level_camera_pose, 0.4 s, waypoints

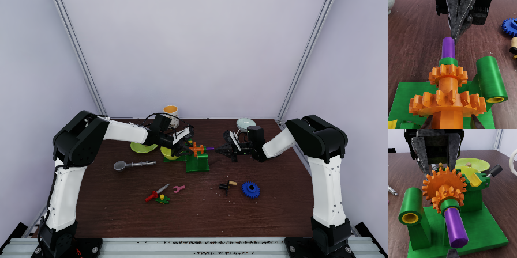R 114 582 553, -97 21 11, 11 1 99, 0. L -10 573 548, 86 50 6, 8 -1 -100, 33. Camera 665, 0 63 77, 100 -1 0
R528646388403521511511501599000 L498643387586550506508499400033

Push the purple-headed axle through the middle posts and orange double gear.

R533644390403521512512501599000
